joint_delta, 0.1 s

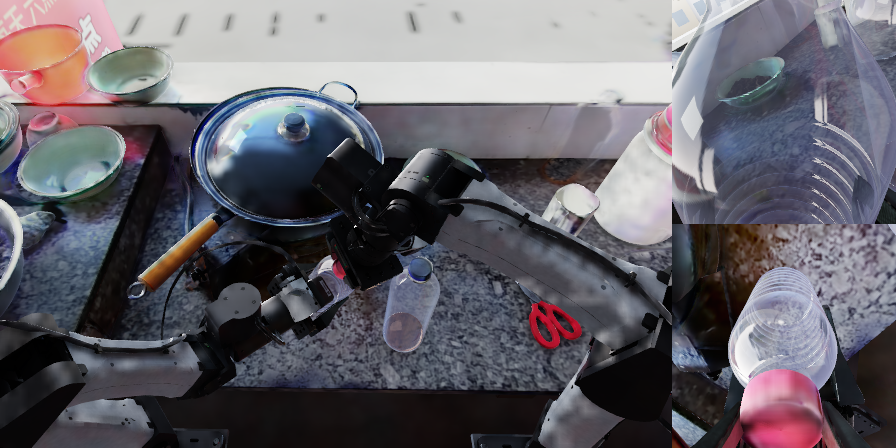R joints 56 98 105 -74 0 115, 217 9 249, 21 32 -93, -82 -46 -34, 36. L joints -48 76 15 51 1 21, 241 36 154, 64 -75 -17, -75 -56 -35, 69. Camera -116 9 791, 60 2 -80, 2 -100 -1

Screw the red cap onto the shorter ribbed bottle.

R501503509492506506498 L502498498482497501489
